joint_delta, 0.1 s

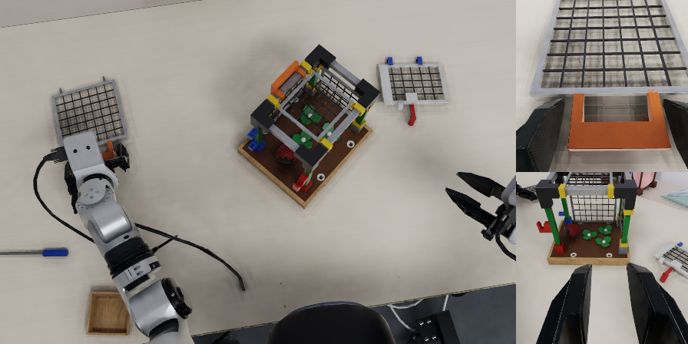R joints 44 -88 -33 -7 80 -7 46, 267 -236 176, 68 67 -29, 70 -71 0, 25. L joints -52 17 36 37 19 41 -20, 420 313 13, 78 17 -61, 21 -98 0, 72. Camera 81 62 938, 29 -2 -96, -8 -100 0

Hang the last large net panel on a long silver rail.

R500500500500500500500501 L500500500500500500500497
